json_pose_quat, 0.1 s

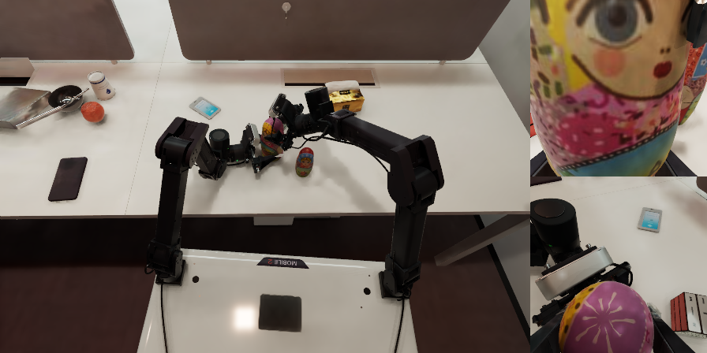R 416 48 138, 25 79 -56, 95 -31 -1, 65. L 416 44 43, 31 -95 -8, -95 -31 0, 73. Camera -187 45 866, 51 2 -86, 6 -100 1
{"right": {"position": [0.416, 0.048, 0.138], "rotation": [0.280, -0.713, -0.519, -0.379], "gripper": 0.065}, "left": {"position": [0.416, 0.044, 0.043], "rotation": [0.398, 0.593, -0.433, 0.550], "gripper": 0.073}}

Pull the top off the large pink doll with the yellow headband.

{"right": {"position": [0.417, 0.048, 0.175], "rotation": [0.287, -0.707, -0.516, -0.388], "gripper": 0.052}, "left": {"position": [0.417, 0.047, 0.041], "rotation": [0.396, 0.602, -0.428, 0.546], "gripper": 0.058}}
